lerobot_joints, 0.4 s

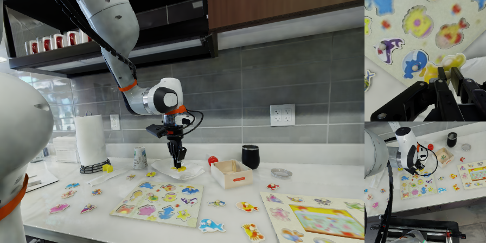R joints 20 8 -20 -139 7 149 28, 502 -9 108, 3 1 -100, 57 82 3, 11. Camera -8 -313 352, 88 46 -11, 46 -89 -7
{"j1.pos": 19.5, "j2.pos": 8.2, "j3.pos": -20.3, "j4.pos": -138.8, "j5.pos": 6.7, "j6.pos": 148.7, "j7.pos": 27.8, "grip.pos": 13}

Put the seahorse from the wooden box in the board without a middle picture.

{"j1.pos": 20.1, "j2.pos": 3.1, "j3.pos": -16.7, "j4.pos": -145.1, "j5.pos": 6.1, "j6.pos": 150.5, "j7.pos": 8.5, "grip.pos": 0}
